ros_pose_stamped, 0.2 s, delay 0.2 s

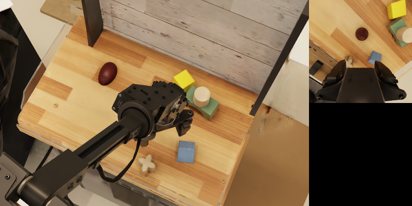R 235 -46 90, 0 1 -100, 67 -74 -1, 56. Camera 6 -137 864, 33 15 -93, 41 -91 0
pose: {position: {x: 0.2347, y: -0.0462, z: 0.0898}, orientation: {x: -0.933, y: -0.360, z: 0.000, w: 0.003}}
gripper: {position: 0.0556}

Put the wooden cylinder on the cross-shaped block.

pose: {position: {x: 0.3170, y: -0.0723, z: 0.1104}, orientation: {x: -0.955, y: -0.297, z: -0.001, w: 0.000}}
gripper: {position: 0.0560}
